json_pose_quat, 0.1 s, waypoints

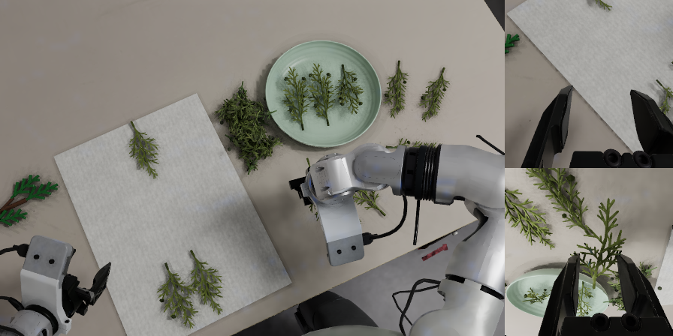R 264 -120 66, 16 -3 -99, 11 99 -1, 32. L 283 229 88, 55 -49 -67, -66 -75 1, 51. Camera 89 54 926, 27 -11 -96, -36 -93 0
{"right": {"position": [0.264, -0.120, 0.066], "rotation": [0.081, 0.052, 0.995, -0.011], "gripper": 0.032}, "left": {"position": [0.283, 0.229, 0.088], "rotation": [0.147, 0.856, -0.322, 0.376], "gripper": 0.051}}

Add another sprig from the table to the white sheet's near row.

{"right": {"position": [0.252, -0.065, 0.064], "rotation": [0.082, 0.013, 0.997, -0.008], "gripper": 0.000}, "left": {"position": [0.282, 0.229, 0.088], "rotation": [0.149, 0.853, -0.329, 0.378], "gripper": 0.052}}
